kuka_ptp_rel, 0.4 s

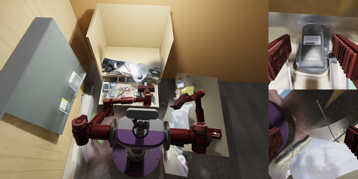R joints 120 -52 -93 -117 63 118 -18, 372 -333 104, 22 26 -94, 77 -64 0, 75. L joints 34 105 -5 -71 -7 89 -88, 583 -54 68, 74 5 -67, 8 -100 1, 50. Camera -189 33 1349, 49 2 -87, 5 -100 1

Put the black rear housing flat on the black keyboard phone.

R: GRIP(74.8)
L: PTP_REL {A1 -0.51, A2 -0.51, A3 0.54, A4 -1.02, A5 -0.62, A6 0.51, A7 -0.38}
L: GRIP(50.0)
